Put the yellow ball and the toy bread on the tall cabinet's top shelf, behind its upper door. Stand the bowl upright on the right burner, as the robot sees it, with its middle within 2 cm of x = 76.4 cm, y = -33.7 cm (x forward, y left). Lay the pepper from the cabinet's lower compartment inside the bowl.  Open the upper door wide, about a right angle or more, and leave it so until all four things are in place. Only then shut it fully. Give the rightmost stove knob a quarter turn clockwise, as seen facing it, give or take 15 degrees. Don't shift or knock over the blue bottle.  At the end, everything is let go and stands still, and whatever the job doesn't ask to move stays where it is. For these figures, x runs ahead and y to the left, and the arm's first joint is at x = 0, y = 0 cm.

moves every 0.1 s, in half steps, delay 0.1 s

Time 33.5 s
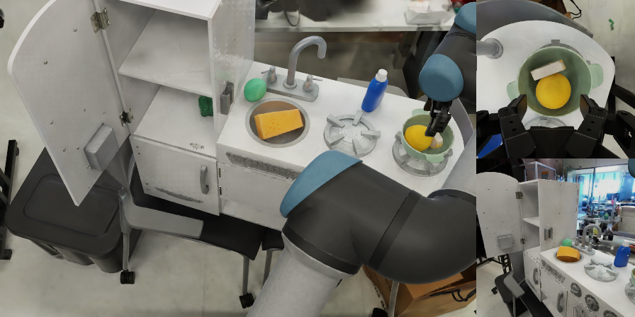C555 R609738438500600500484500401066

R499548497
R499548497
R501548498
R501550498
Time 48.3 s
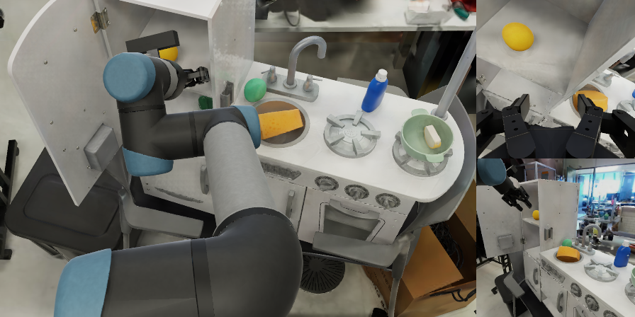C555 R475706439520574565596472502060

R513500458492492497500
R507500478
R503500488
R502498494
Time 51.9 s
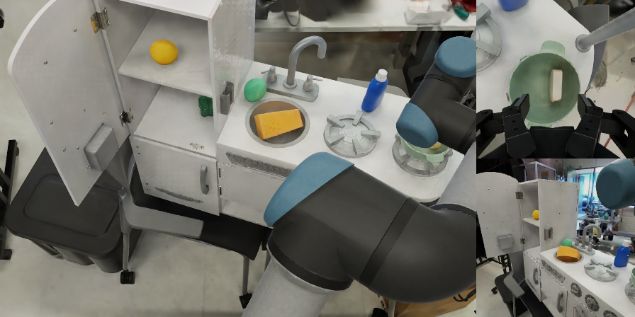C555 R612737435520595523593474525060

hold
hold
hold
R499510502500502500474
R500520507500504500474
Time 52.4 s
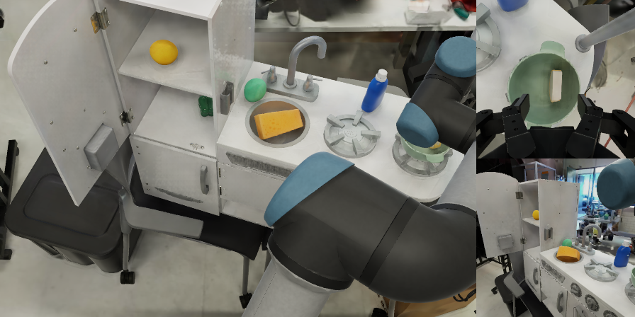C555 R612737435520595523593474525060

R501530510500506500474
R504538512500508500490
R506540513500508500486
R506542513500506500500
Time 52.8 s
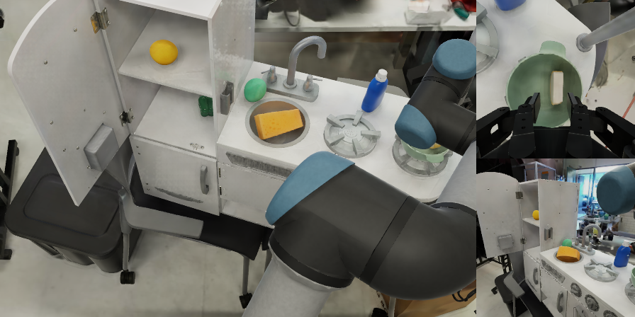C555 R613740436520595523594474523034

R507542514
R508542513
R508542513
R510544511
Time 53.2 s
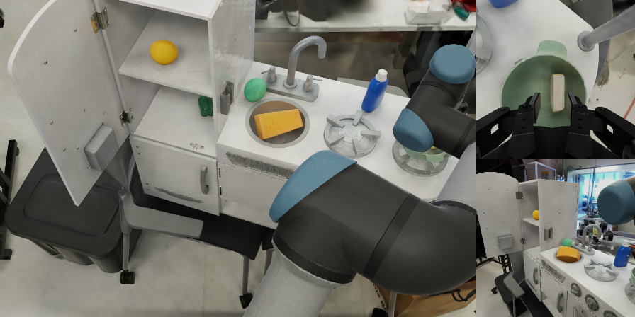C555 R613744437521595522594475521034

R512536510
R515530510
R517524506
R520520506
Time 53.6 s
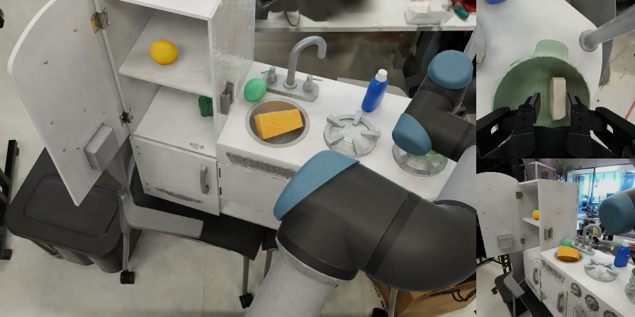C555 R614750438521595522594475521034

R517514504
R513508502
R509504501501502498466
R507502500501502498466
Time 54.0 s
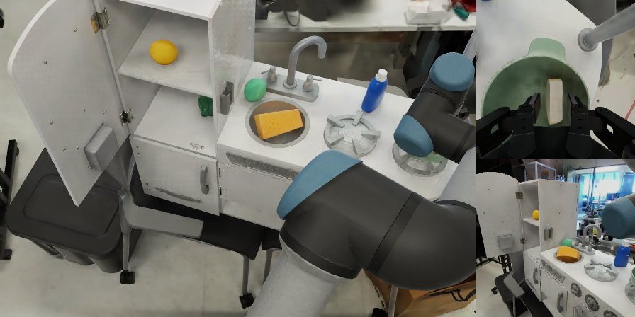C555 R616752439521595522594475521034

R504502501501502498466
R504502501
R503490499500500500478
R501478498500500500485
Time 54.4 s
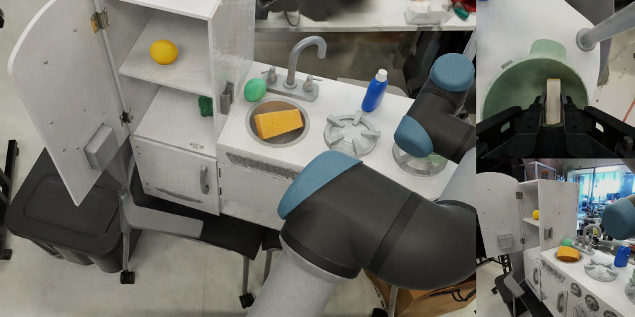C555 R617752439522595522594474520015

R501466498500500500485
R501456498500500500485
R500448500
R500444500
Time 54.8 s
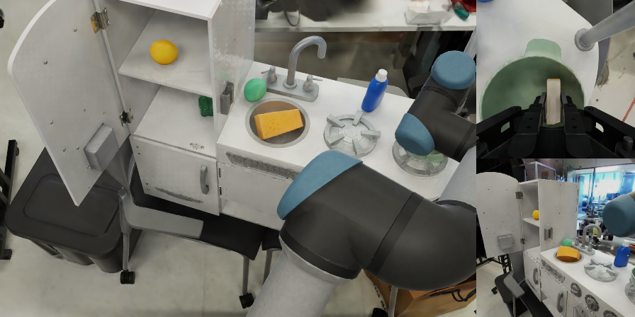C555 R617750439521595522595474520015

R500442500
R500440500
R500438500
R500438500
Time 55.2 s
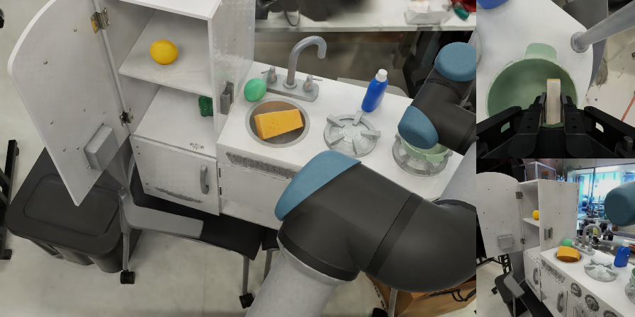C555 R617744439521595522595474520015

R500438500
R500438500
R500450500
R500462500
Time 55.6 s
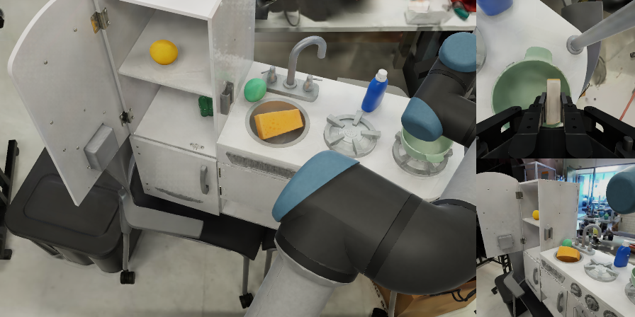C555 R617738439521595522595474520015

R500472500
R500480500
R500486500
R500490500
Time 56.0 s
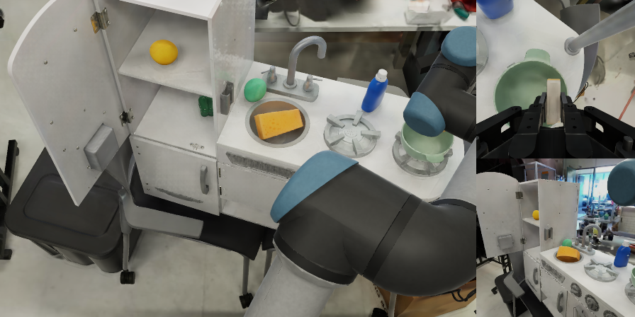C555 R617735439521595522595474520015

hold
hold
hold
R500504500
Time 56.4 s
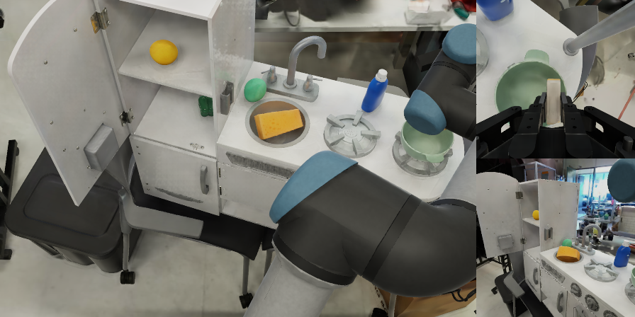C555 R617734439522595522594474520015

R500506500
R500506500
R500504500
R500506500
R500506500
R500506500
R477502506
R414490525504500498490
R317470546509500497490
R205448561518502495490
R238450551517502497490
R298458535514500497490
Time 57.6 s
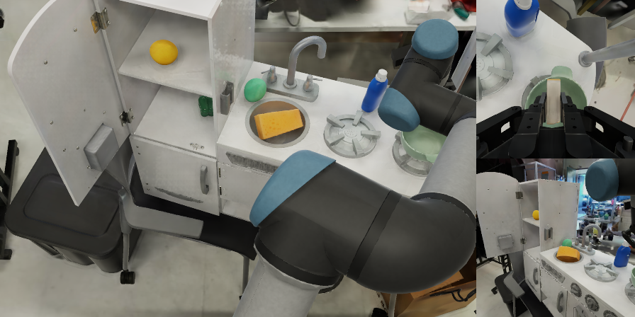C555 R599732444523594525594472519015

R239448523517500499490
R298458514514500500490
R195442502523500501490
R255452495519500500490
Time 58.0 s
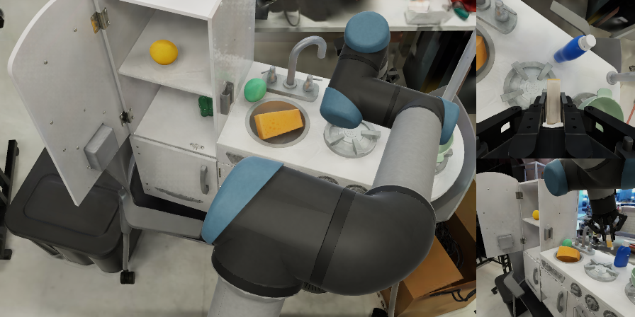C555 R571727448523592531594470517015

R171440469526500505490
R243452469521500504490
R182442438526500508490
R256454446520500506490
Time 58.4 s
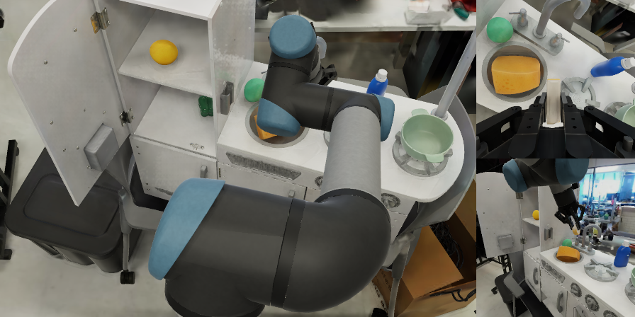C555 R537721446522589539594470514015

R215448414525500509490
R286460429519500508490
R265458406521500511490
R276460397523500513490
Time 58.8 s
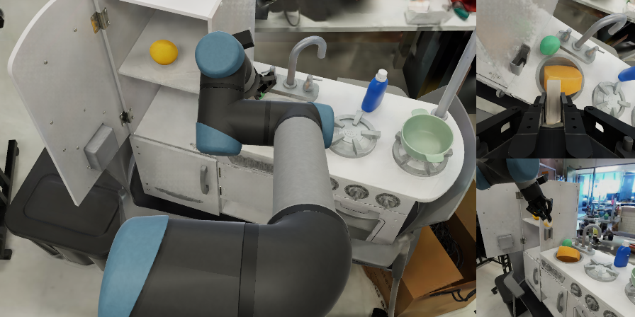C555 R506716438520586547595472512015

R307464405518500512490
R362472427513500509490
R415480451508500505490
R454488472505500503490
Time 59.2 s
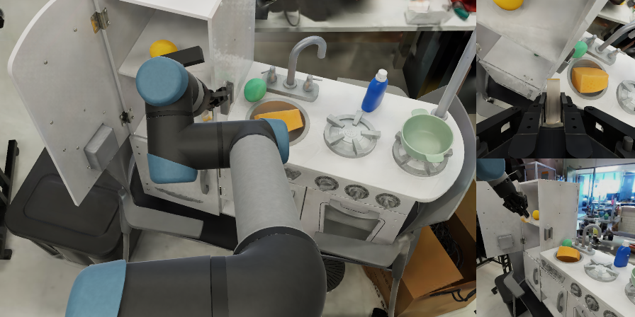C555 R483713428516583553596475510015

R477490485
R488492492
R493494496
R495494497
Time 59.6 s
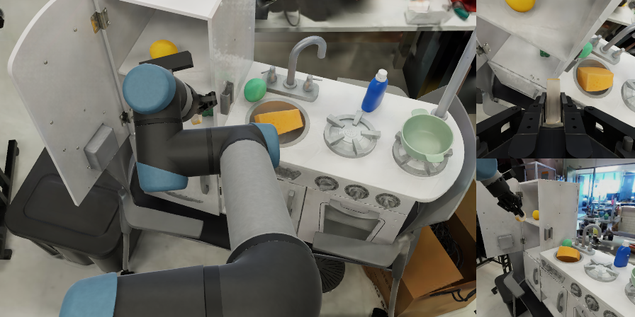C555 R479712425515583554597476509015

R498496499
hold
hold
hold
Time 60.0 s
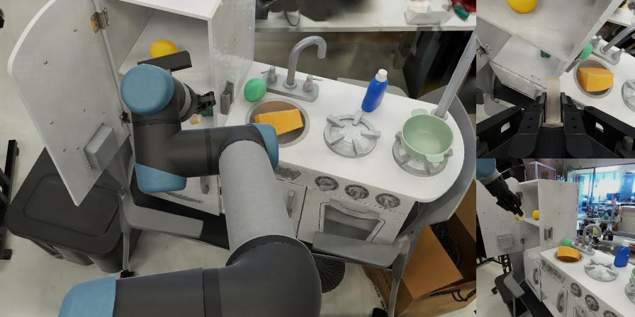C555 R478712425515582555597476509015

R499500523506504502490
R494500575520516506490
R485502640537532512490
R474508698558548521490
R465520726570558529490
R463528714574558534490
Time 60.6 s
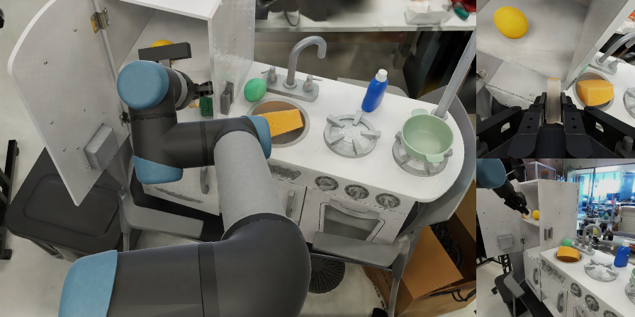C555 R477711439518575564598480495015

R467532672562548529490
R475526615545534522490
R485520567526520515490
R491514535514510507490
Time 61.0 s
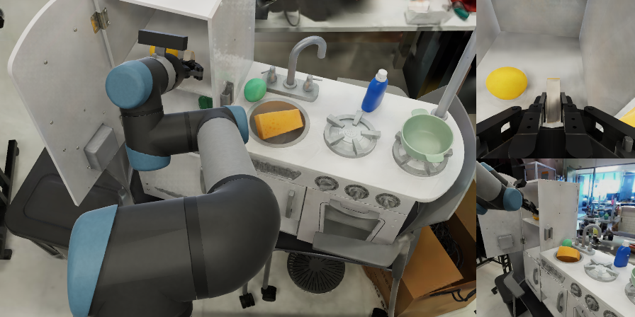C555 R473713460525559577596496472015

R495510518507504504490
R498508511
R498508506
R499506504
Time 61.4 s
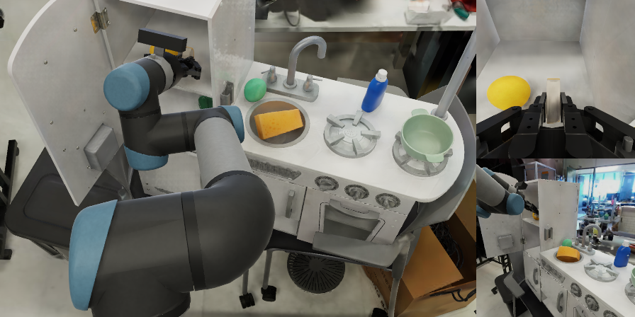C555 R472714463526556579595500469015

R499506502
hold
hold
hold
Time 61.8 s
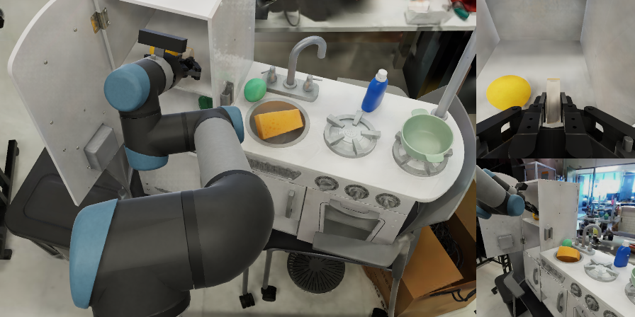C555 R472715464526556579595500468015

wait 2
R503504502
R507510507
R510516511
R513520516
R515522517
R517524518
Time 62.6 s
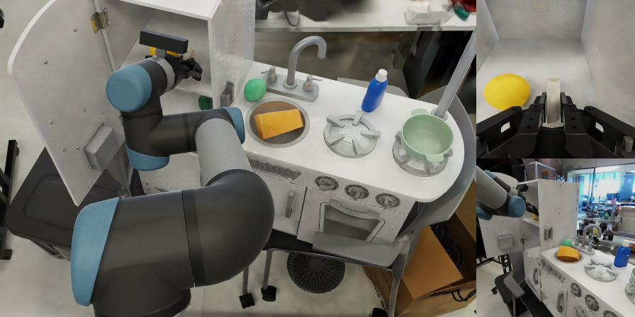C555 R473717465526556579595500469015

R515518514
R511512509
R507506507500502500518
R507504504500502500518
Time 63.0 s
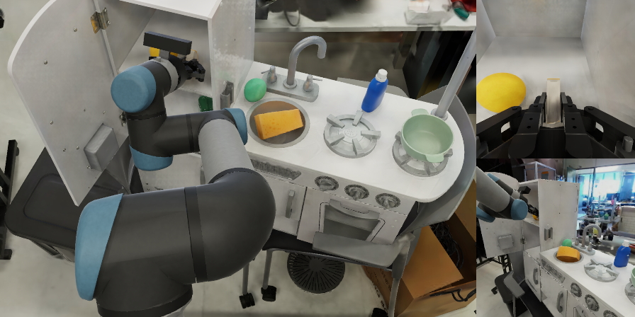C555 R474719466526556579595500469015

R505502503500502500518
R505502503500502500518
R502496494500500500512
R498490484
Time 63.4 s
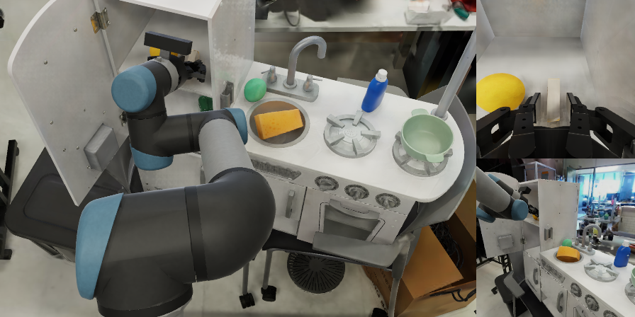C555 R474719467526556579595500468033

R494484477
R491476470
R489472466
R485470464
